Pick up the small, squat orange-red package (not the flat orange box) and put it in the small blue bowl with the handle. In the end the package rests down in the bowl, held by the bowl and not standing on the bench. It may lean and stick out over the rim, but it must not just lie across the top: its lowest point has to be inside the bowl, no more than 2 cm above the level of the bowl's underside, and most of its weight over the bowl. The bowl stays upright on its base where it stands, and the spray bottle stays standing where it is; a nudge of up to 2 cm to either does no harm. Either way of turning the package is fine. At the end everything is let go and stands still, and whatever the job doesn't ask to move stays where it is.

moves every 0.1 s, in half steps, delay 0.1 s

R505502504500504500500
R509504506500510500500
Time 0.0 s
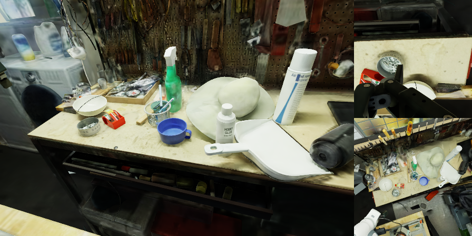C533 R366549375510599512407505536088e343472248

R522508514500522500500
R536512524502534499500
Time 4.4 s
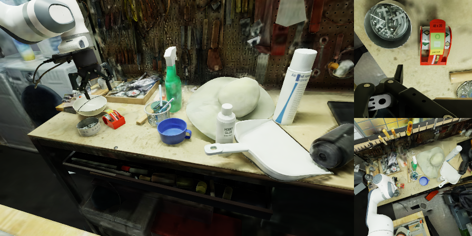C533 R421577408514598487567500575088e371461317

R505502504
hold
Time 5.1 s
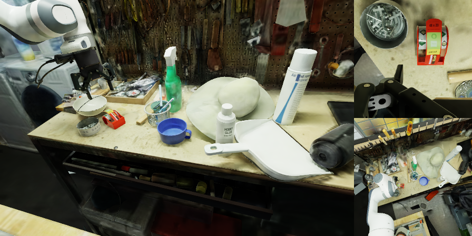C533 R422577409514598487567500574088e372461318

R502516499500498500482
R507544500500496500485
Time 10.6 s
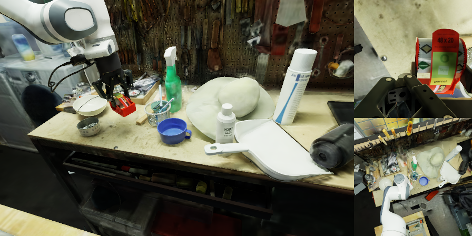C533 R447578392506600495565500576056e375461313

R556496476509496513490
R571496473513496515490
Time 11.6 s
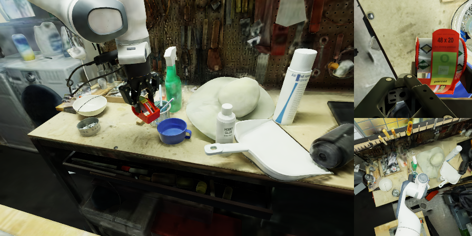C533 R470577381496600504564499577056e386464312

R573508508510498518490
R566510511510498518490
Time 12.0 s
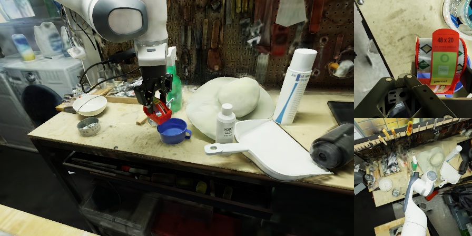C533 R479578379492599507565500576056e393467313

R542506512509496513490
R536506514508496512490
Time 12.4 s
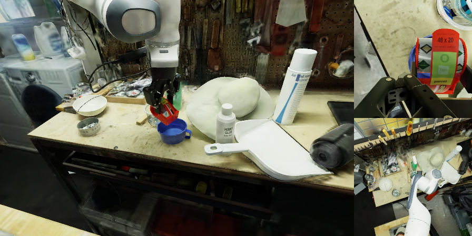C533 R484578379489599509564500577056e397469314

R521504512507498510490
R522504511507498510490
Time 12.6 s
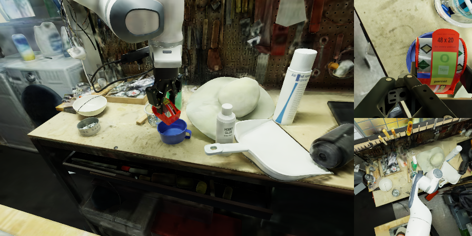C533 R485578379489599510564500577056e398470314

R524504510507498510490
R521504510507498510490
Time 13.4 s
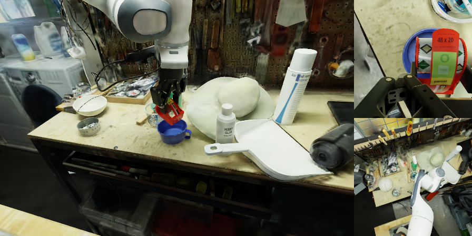C533 R488578380486598511564501577056e401472315

R507504507
R503502505
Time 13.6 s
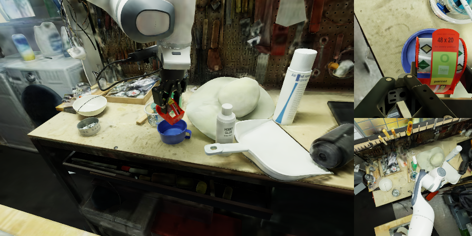C533 R489579380484598512564501577056e402473315

R501500504
R497498502
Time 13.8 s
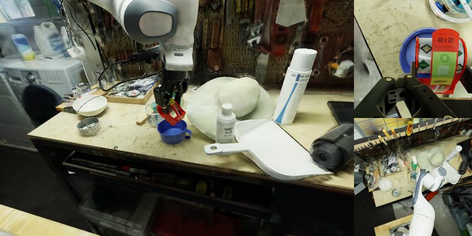C533 R489579380484598512564501577056e403474315

R496496501
R496498501
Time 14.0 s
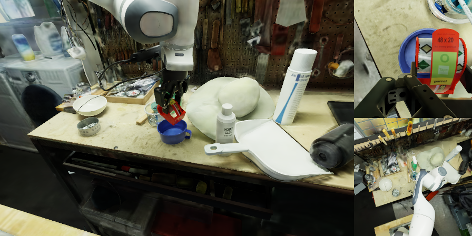C533 R489579381483598512563501577056e403474315

R496498498
R498498497
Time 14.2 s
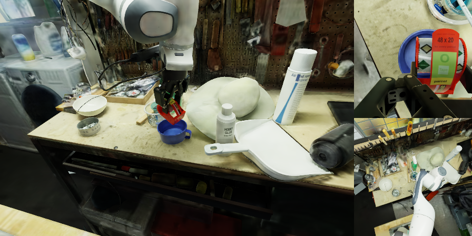C533 R489579381483598512563501577056e403474315

R498498497
R498498497
R498498497
R496498498
R496506498
R493512497
R490532500
R488550501
R494546502
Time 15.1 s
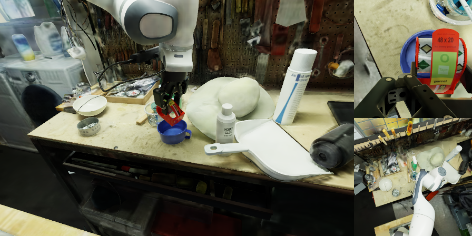C533 R488581380482598512563502577056e403474315

R499552503
R503552505
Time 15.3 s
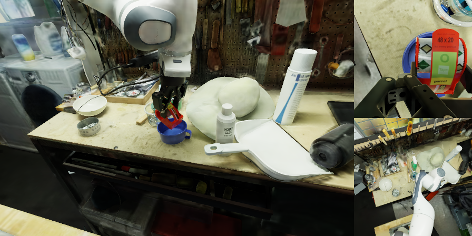C533 R487584380482598512563502577056e403474316

R506550505
R507542507
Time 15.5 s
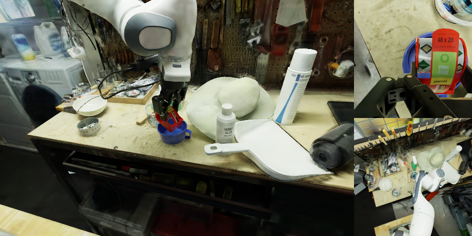C533 R486587380482598512564502577056e404475316

R509536506
R509532506
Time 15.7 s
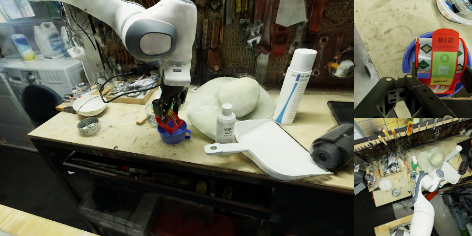C533 R487589380482598512564503577056e405475316

R511532505
R509532503
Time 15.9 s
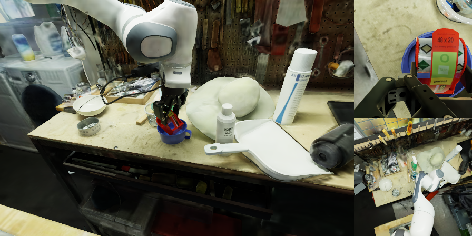C533 R487590380482598512564502577056e405476316

R511532502
R511532502
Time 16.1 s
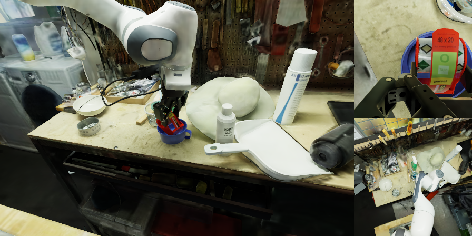C533 R487592380482598512564502577056e406476317

R513528501
R511522502
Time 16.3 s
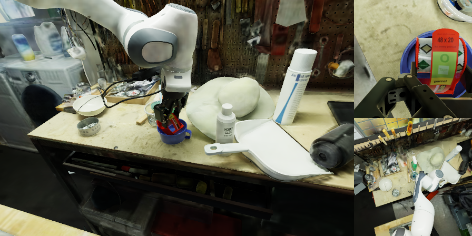C533 R487593380482598512564502577056e406477317

R510518500
R510514500
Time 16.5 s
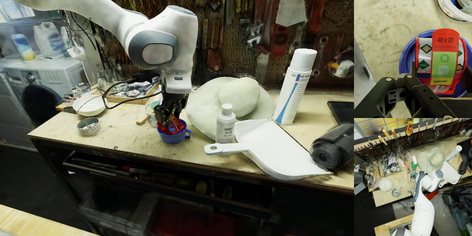C533 R487593380482598512564502577056e407477317

R510514500
R510514500
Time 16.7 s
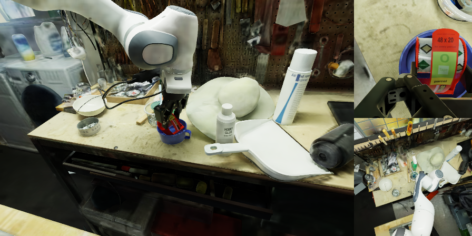C533 R487594380482598512564502577056e407477317

R507514500
R506510501
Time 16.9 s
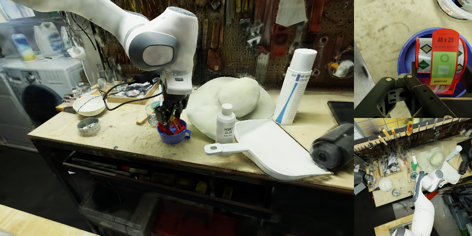C533 R488595380483598512564501577056e407477317

R501504502
hold
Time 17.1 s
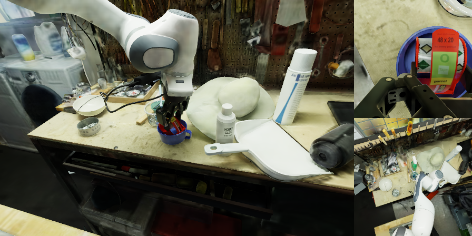C533 R488595380483598512564501577056e407478317

R499498503
R499496503
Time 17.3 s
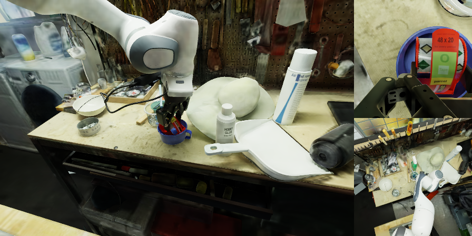C533 R488596380484598512563501577056e407478317

hold
hold
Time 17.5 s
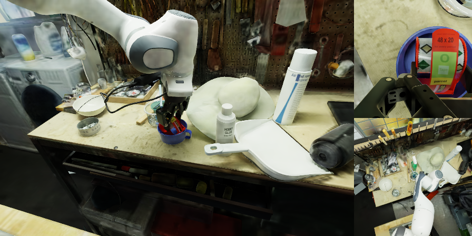C533 R488596380484598512563501577056e407478318

hold
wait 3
R500496500500500500514
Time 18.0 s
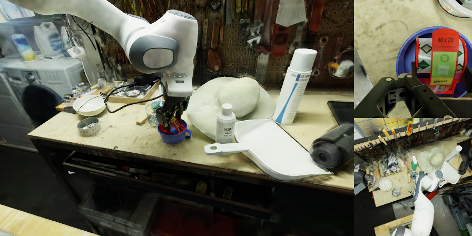C533 R488596380484598512564501577056e407478318

R500496500500500500511
R499496498500500500511
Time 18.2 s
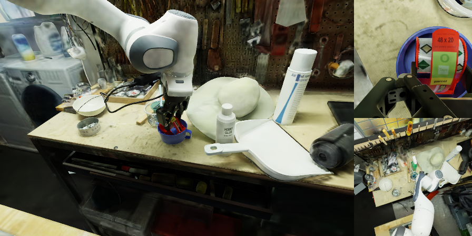C533 R488595380484598512564501577062e407478318

hold
hold
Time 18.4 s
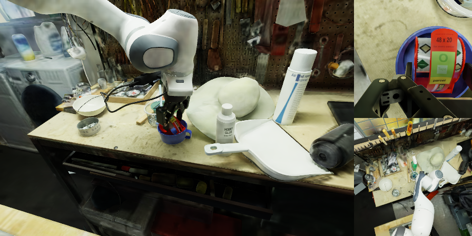C533 R489595380484598513564500577067e407478318

hold
R498492497
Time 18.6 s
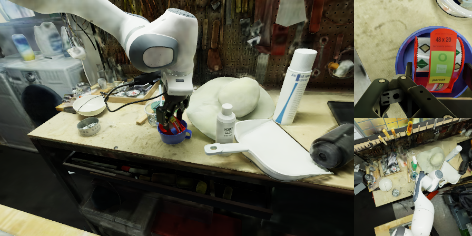C533 R489595380484598513564500577067e407477317

R499486496
R503462493498500501521
R505442489498500501521
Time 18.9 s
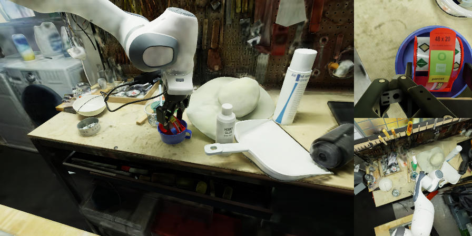C533 R489593380485598513564500577069e406477317

R505414489498500501519
R503394491499500503509
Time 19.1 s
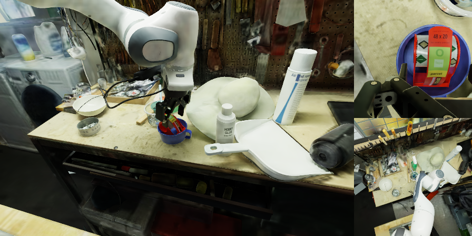C533 R490588379485598513564500577088e405476316

R501396494
R499404496
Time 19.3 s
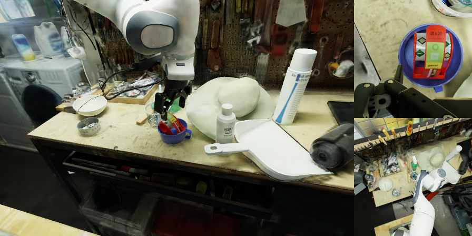C533 R490580379485598513563500577088e403474315

R498432497
R498458497
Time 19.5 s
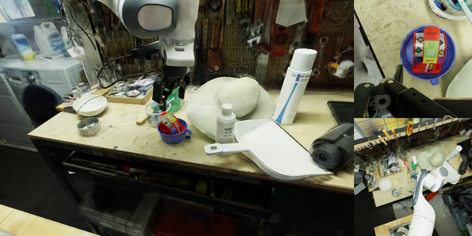C533 R490573379485598513563499578088e401472315

R498482497
R499496498
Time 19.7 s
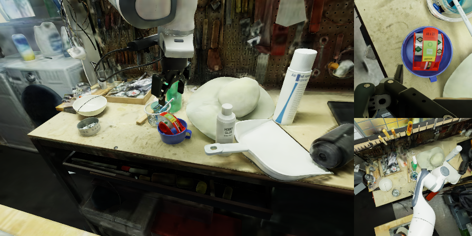C533 R490570379485598513563499578088e400471314

hold
hold
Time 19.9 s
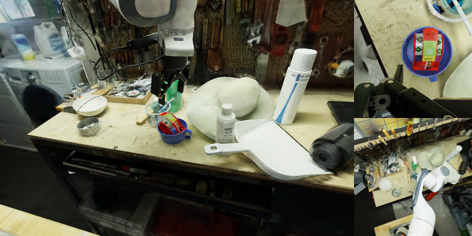C533 R490570379484598513563500578088e400471314

hold
hold
hold
